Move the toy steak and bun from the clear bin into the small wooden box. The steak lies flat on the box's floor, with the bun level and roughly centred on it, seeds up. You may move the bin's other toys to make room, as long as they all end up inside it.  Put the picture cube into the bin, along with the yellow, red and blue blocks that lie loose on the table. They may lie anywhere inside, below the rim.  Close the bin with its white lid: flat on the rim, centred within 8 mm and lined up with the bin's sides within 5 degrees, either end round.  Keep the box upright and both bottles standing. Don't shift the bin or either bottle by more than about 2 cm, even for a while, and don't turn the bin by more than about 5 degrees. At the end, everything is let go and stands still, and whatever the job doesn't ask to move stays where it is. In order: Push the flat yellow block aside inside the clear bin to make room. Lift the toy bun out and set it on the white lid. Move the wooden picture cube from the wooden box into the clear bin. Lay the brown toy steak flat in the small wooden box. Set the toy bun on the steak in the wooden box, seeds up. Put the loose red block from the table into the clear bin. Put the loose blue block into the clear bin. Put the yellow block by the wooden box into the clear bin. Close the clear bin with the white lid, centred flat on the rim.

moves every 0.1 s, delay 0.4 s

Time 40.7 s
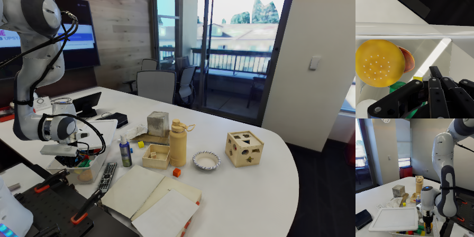C525 R370649413489599491401488494000e392482383

hold
hold
hold
hold
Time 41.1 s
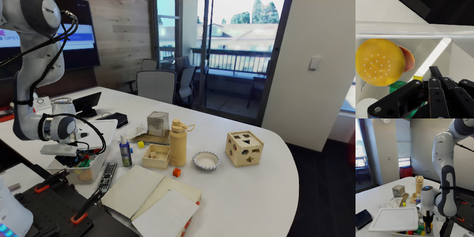C525 R370649413489599491401488494000e391481383

hold
R499489499
R499477497500500499500
R514471499501499491500
R530467499501498483500
R545480495500497475500
R537487494500498478500
R542501490500498475500
R533505491500498480500
R533513493499498482500
